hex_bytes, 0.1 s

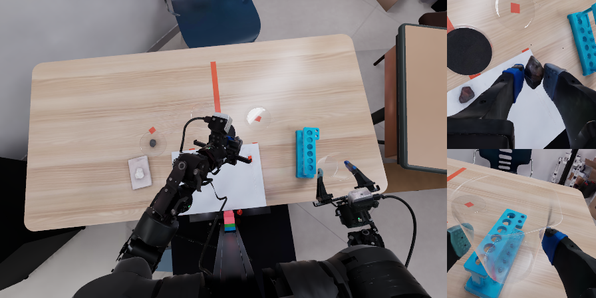R 300 602 64, -24 13 96, 96 -14 26, 67. L 33 604 137, 53 71 46, 84 -39 -37, 18. Camera 752, 0 98 19, 100 0 0

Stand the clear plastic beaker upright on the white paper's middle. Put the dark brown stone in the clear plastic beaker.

84672D90B7F285E71E5638608038367AE8447E2E07
